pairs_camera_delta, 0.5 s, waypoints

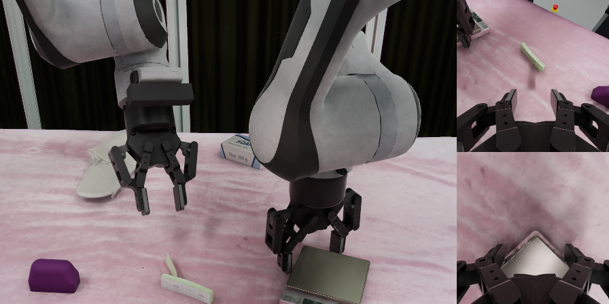R 120 154 732, 1 89 45, 91 -19 36, 77. L -98 73 747, 17 96 -21, -90 7 -43, 45. Camera 485, 0 -89 -46

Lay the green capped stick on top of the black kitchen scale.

R: position x=-3 y=-36 z=-11 rotation rx=+0.5 ry=-0.4 rz=-0.2 grip=+1 | L: position x=+1 y=+1 z=+0 rotation rx=-0.1 ry=-0.5 rz=-0.4 grip=+1
